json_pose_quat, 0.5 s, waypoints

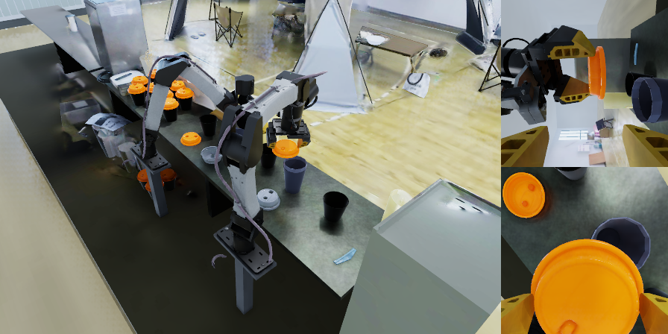R 259 -211 219, 13 23 -96, 82 -57 -3, 76. L 295 -75 226, -27 -96 -1, 0 1 -100, 56. Camera -426 -849 852, 51 60 -62, 77 -64 0
{"right": {"position": [0.259, -0.211, 0.219], "rotation": [0.074, -0.880, -0.456, -0.110], "gripper": 0.076}, "left": {"position": [0.295, -0.075, 0.226], "rotation": [0.097, -0.094, -0.704, 0.697], "gripper": 0.056}}

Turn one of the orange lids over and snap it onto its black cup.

{"right": {"position": [0.282, -0.351, 0.196], "rotation": [0.046, -0.956, -0.256, -0.138], "gripper": 0.073}, "left": {"position": [0.291, -0.056, 0.221], "rotation": [0.115, -0.110, -0.702, 0.694], "gripper": 0.057}}
